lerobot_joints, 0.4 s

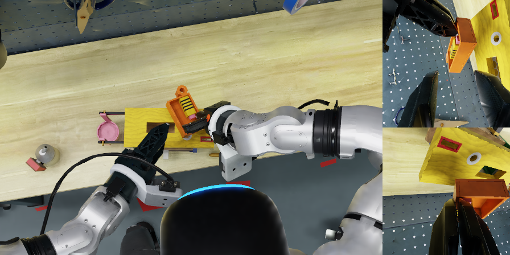R joints -83 -51 83 -20 -50 -13 47, 264 -3 165, 35 37 -86, -34 91 25, 3. L joints -29 78 -66 -45 36 28 6, 236 65 185, 71 -60 -37, -31 19 -93, 38. Camera 103 32 1029, 17 -2 -99, -11 -99 0
{"right_j1.pos": -83.0, "right_j2.pos": -51.2, "right_j3.pos": 83.2, "right_j4.pos": -20.0, "right_j5.pos": -50.0, "right_j6.pos": -12.9, "right_j7.pos": 46.9, "right_grip.pos": 3, "left_j1.pos": -29.4, "left_j2.pos": 77.8, "left_j3.pos": -66.1, "left_j4.pos": -44.7, "left_j5.pos": 35.9, "left_j6.pos": 27.8, "left_j7.pos": 6.2, "left_grip.pos": 46}

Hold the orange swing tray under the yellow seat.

{"right_j1.pos": -83.0, "right_j2.pos": -51.2, "right_j3.pos": 83.1, "right_j4.pos": -19.8, "right_j5.pos": -50.0, "right_j6.pos": -13.0, "right_j7.pos": 46.7, "right_grip.pos": 0, "left_j1.pos": -26.4, "left_j2.pos": 70.7, "left_j3.pos": -71.4, "left_j4.pos": -39.1, "left_j5.pos": 49.5, "left_j6.pos": 32.1, "left_j7.pos": 10.6, "left_grip.pos": 45}
